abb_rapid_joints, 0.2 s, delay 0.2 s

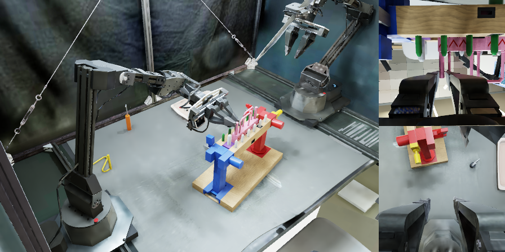R joints -1 -52 28 1 85 0, -1 -293 308, -1 46 -89, 100 0 -1, 28. L joints 19 17 12 -74 88 -60, -84 45 228, -95 -19 -26, 20 -98 1, 7. Camera -573 586 755, 63 -49 -60, -62 -79 0
T_ROB_R: MoveAbsJ [-1.0,-52.3,28.2,0.6,85.2,0.0], vmax, fine, tool0;
T_ROB_R: g_MoveTo 27.8;
T_ROB_L: MoveAbsJ [18.7,17.4,11.7,-73.9,87.7,-60.2], vmax, fine, tool0;
T_ROB_L: g_MoveTo 7.4;

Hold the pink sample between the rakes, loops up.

T_ROB_R: MoveAbsJ [-1.0,-50.5,28.1,0.6,84.9,0.0], vmax, fine, tool0;
T_ROB_R: g_MoveTo 27.6;
T_ROB_L: MoveAbsJ [18.7,18.7,12.5,-73.8,87.2,-58.4], vmax, fine, tool0;
T_ROB_L: g_MoveTo 0.0;
